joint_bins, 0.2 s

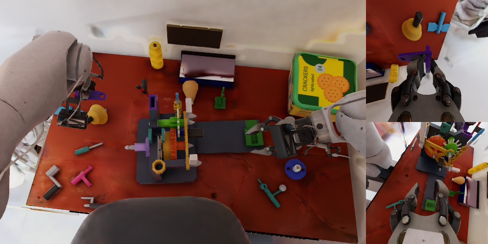R joints 68 -56 -93 -98 -48 -38 -66, 373 -196 191, -7 86 -51, 95 21 23, 38. L joints -59 -87 81 -79 108 -11 49, 539 269 166, 24 23 -94, 5 97 25, 11. Camera 167 -24 852, 37 0 -93, 0 -100 0

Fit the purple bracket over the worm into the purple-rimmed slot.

135 128 123 124 120 131 131 92 119 128 126 120 126 126 131 0
